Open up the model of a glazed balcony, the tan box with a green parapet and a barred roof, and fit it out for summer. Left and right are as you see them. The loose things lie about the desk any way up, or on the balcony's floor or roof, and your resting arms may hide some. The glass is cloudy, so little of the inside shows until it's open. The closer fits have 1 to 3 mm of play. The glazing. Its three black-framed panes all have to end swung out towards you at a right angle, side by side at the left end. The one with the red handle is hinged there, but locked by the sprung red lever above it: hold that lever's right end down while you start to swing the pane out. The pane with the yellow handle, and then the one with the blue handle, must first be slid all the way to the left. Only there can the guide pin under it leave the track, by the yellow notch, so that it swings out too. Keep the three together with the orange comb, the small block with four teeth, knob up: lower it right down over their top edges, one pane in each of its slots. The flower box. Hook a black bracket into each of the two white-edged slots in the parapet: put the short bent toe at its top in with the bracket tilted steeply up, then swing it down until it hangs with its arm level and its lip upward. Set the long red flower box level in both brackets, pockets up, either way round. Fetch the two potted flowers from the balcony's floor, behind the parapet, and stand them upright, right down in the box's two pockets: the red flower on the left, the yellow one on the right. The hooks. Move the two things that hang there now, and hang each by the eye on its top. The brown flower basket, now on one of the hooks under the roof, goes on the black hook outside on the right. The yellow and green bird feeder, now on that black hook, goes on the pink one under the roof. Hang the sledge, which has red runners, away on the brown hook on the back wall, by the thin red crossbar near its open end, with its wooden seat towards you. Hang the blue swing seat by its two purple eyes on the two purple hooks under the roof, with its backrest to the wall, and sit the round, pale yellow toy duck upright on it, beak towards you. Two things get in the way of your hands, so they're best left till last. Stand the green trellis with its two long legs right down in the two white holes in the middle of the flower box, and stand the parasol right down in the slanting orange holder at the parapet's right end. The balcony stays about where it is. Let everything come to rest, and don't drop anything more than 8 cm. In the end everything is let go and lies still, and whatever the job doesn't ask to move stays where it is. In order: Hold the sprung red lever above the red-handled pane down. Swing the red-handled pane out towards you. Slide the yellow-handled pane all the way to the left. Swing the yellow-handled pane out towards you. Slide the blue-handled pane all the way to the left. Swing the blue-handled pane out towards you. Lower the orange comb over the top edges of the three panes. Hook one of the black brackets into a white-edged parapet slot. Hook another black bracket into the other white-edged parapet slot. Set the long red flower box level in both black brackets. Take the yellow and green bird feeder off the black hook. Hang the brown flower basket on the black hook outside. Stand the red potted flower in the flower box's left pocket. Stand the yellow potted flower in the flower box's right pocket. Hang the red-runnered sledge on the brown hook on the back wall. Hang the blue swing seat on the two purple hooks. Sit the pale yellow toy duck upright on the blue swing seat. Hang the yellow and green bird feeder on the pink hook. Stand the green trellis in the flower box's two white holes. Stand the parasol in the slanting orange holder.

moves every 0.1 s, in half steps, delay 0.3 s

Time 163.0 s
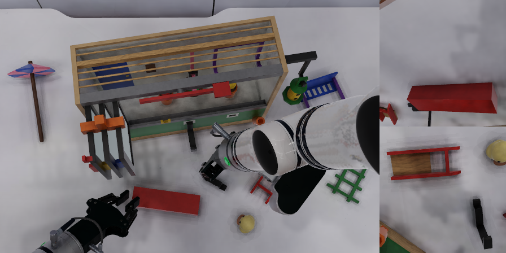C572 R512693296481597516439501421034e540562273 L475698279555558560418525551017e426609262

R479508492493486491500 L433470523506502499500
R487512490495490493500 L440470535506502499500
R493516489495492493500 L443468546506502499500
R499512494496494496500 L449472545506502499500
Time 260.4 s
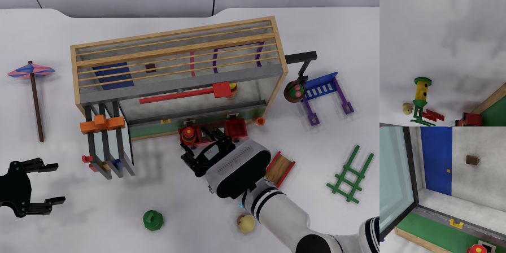C572 R504696306447557563577500564042e584611265 L446683282583550523468510594054e400596250

R575456498492536495506
R572458506492538495506
R568464508494536495500
R541482513498522498500e507504495
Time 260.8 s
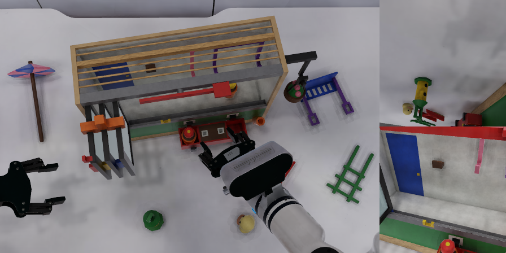C572 R516689305462561569588501548050e587608266 L446683282583550523468510594054e400596250

R517498514498510500500e505504494
R507506513
R504504515500504500500
R504502517
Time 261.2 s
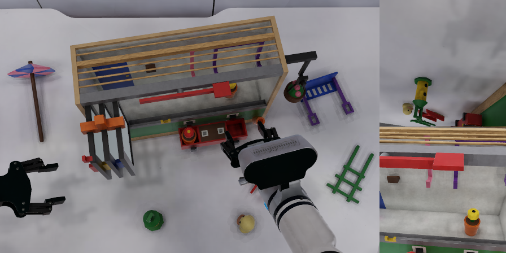C572 R526683307477564573595500530053e588607266 L446683282583550523468510594054e400596250

R502504514500504500500
R499502508
R498500504
hold
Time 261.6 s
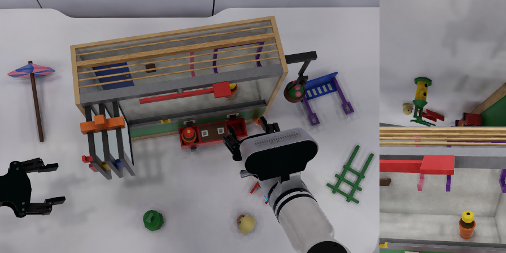C572 R527684310479564574596500528053e589607266 L446683282583550523468510594054e400596250

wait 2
R497502506
R497506512
R491510527
R485514541
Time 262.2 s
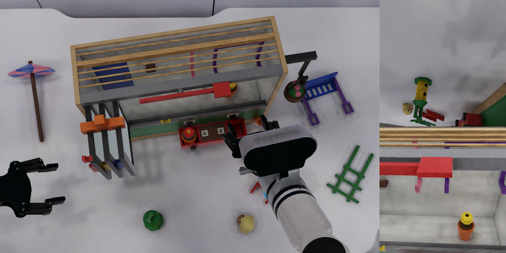C572 R527684311479564574596500527053e588607266 L446683282583550523468510594054e400596250

R482518552
R482522556
R481522558
R482520556
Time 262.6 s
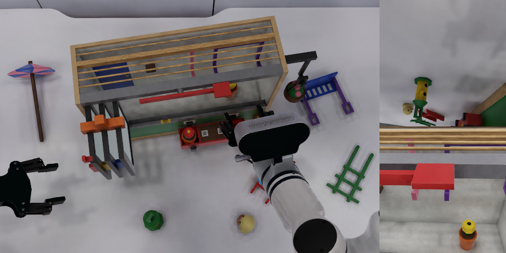C572 R525686318480564574596500526053e586606267 L446683282583550523468510594054e400596250

R484516538
R487514525
R490516517
R492516517
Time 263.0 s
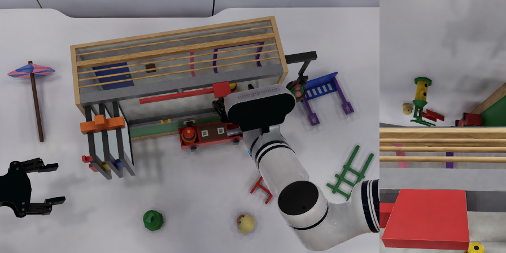C572 R522690329480564574596500526053e582606269 L446683282583550523468510594054e400596250

R492514513
R493512509
R496506504
hold
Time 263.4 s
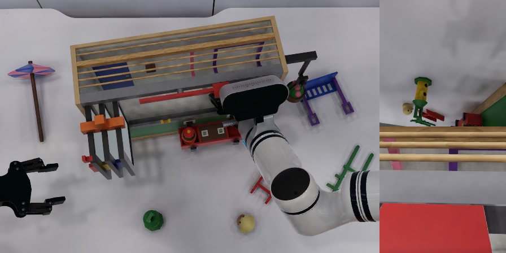C572 R521693333480564574596500526053e579607270 L446683282583550523468510594054e400596250

R498500500500500500464
R498500500500500500464
R498500500500500500474
R500500500500500500490
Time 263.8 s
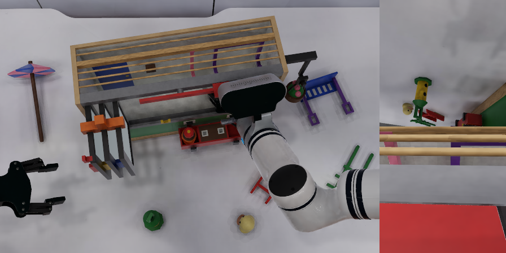C572 R521694334480564574596500527048e578607270 L446683282583550523468510594054e400596250

R500500500500500500490
R500500500500500500490
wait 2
R500496498
R500490496
R503482492
R507476493
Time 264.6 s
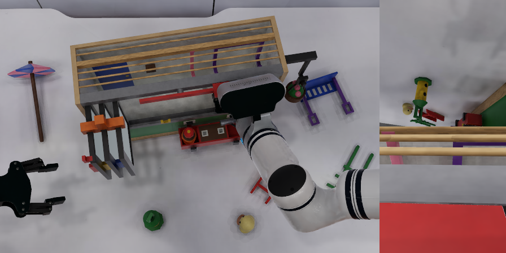C572 R520694334480564574596500527028e578607270 L446683282583550523468510594054e400596250

R507470489
R508466487
R508464485
R508464485
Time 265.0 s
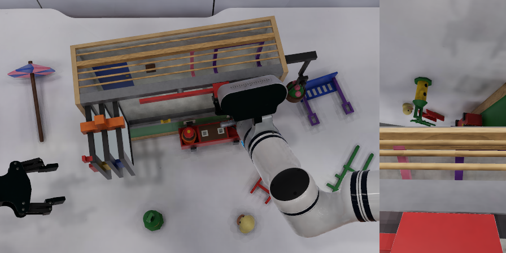C572 R520691332479565574596501527028e580605270 L446683282583550523468510594054e400596250

R505478492
R504492500
R504498502
R504498502
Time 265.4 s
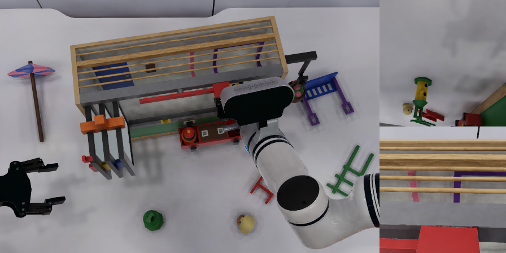C572 R521684328479564574596501527028e582602271 L446683282583550523468510594054e400596250

hold
hold
hold
hold
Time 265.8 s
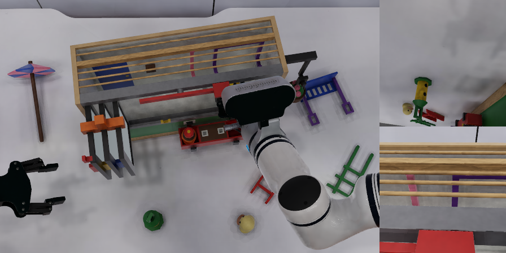C572 R521684328480564574596500527028e582602271 L446683282583550523468510594054e400596250

R501488488
R502478478500498500490
R507486458502488498490
R512500447502484498490
R513508457500490500490
R509516477500490500490
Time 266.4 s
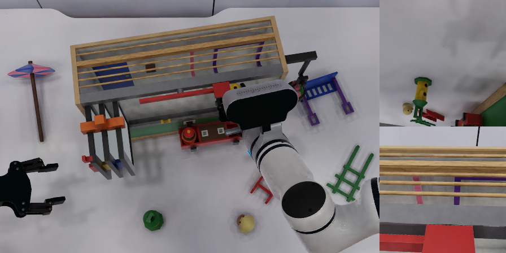C572 R521681325478564573596500529028e584601271 L446683282583550523468510594054e400596250

R508526483500488500490
R510530485500490500490
R507522489500494500490
R505514492
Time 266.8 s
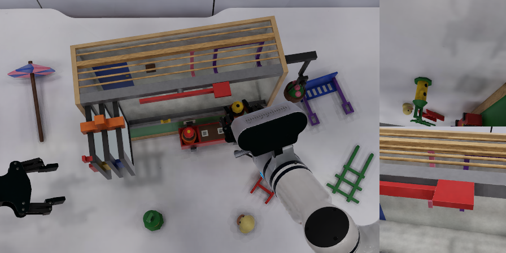C572 R522683317471564571592499538028e589601269 L446683282583550523468510594054e400596250

R502512498
R502514500
R500518496500498502490
R499518494
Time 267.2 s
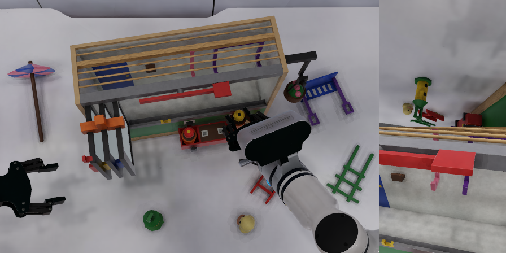C572 R523687315468564570591499542028e591603267 L446683282583550523468510594054e400596250

R500520496
R498516496
R498510496
R498504496
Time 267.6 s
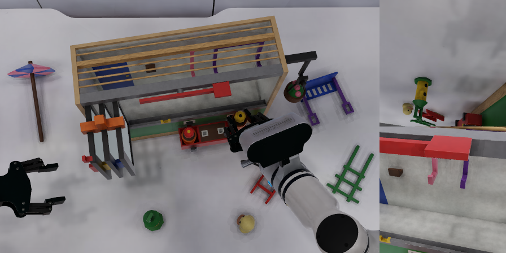C572 R524690316467563570590500543028e592605266 L446683282583550523468510594054e400596250

hold
hold
hold
hold
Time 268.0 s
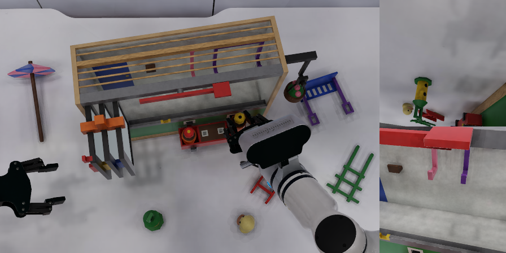C572 R524691315467563570590500543028e592606265 L446683282583550523468510594054e400596250

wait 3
R500506500
R498512500
R498512498
R498512498
R500514498
R500510500
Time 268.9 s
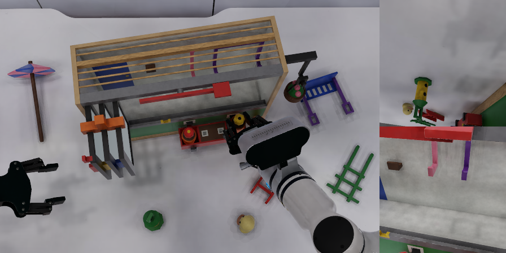C572 R524693315467563570591500542028e591607265 L446683282583550523468510594054e400596250

R498510500
R500514500
R500512498
R498512498
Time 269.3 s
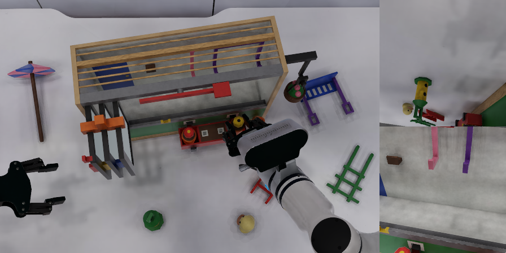C572 R524695315467563570591500543028e591608264 L446683282583550523468510594054e400596250

R498512500
R498510498
R500510500
R500512500
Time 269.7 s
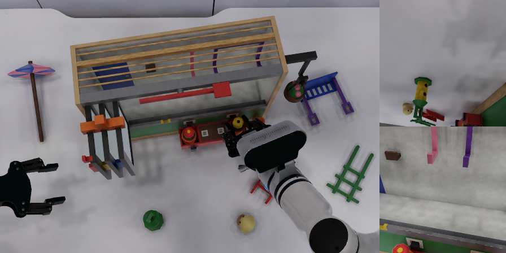C572 R524697315467563570591500542028e590610263 L446683282583550523468510594054e400596250

R500508500
R498504498
hold
hold
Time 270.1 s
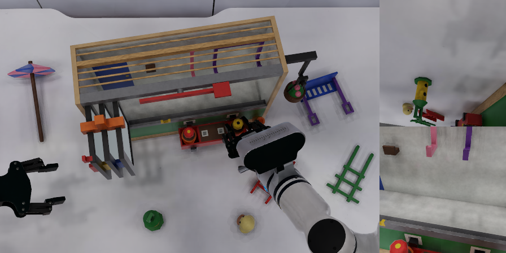C572 R524699315467563570591500542028e590611263 L446683282583550523468510594054e400596250

hold
R500500500500498500516
R500500500500498500516
R502500502500500498512
hold
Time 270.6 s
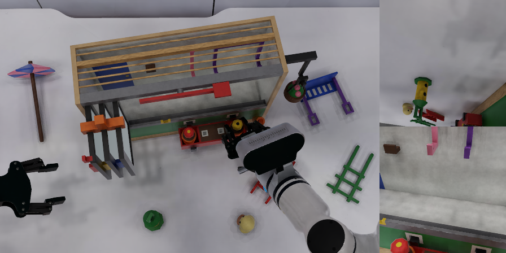C572 R523699315467564570590500543029e590611263 L446683282583550523468510594054e400596250

hold
hold
hold
hold
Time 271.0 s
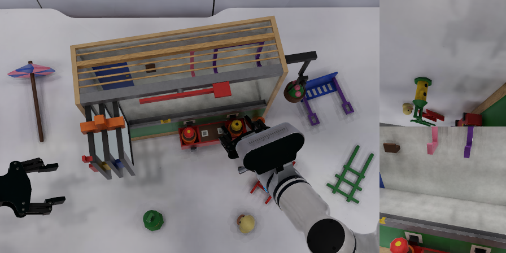C572 R524699315467564570590500543042e590611263 L446683282583550523468510594054e400596250

hold
R500498496
R503494494
R507490491
R513488489
R516486484
R516484482500502500500
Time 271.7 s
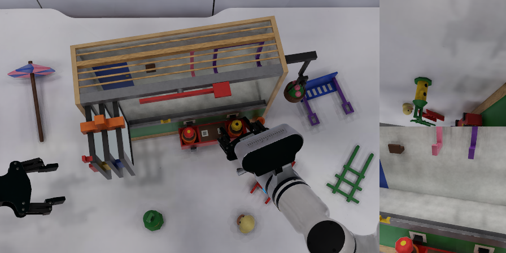C572 R523698314466564569590500544042e590611263 L446683282583550523468510594054e400596250

R518494484494512501500
R520506484488522501500
R518512480484528500500
R515516474482532502500
